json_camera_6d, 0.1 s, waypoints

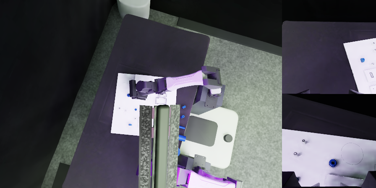R -24 4 1301, -68 18 71, -5 -98 20, 38. L 14 336 1080, -71 -7 70, 28 -94 20, 73. Camera 1338, 1 -20 -98
{"right": {"position": [-0.024, 0.004, 1.301], "rotation": [-0.727, -0.102, -0.679, -0.050, -0.978, 0.201], "gripper": 0.038}, "left": {"position": [0.014, 0.336, 1.080], "rotation": [-0.645, -0.337, -0.685, 0.281, -0.939, 0.197], "gripper": 0.073}}

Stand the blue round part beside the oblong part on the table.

{"right": {"position": [-0.034, 0.000, 1.295], "rotation": [-0.701, -0.111, -0.705, -0.046, -0.979, 0.200], "gripper": 0.038}, "left": {"position": [0.014, 0.336, 1.080], "rotation": [-0.647, -0.337, -0.684, 0.281, -0.939, 0.197], "gripper": 0.073}}
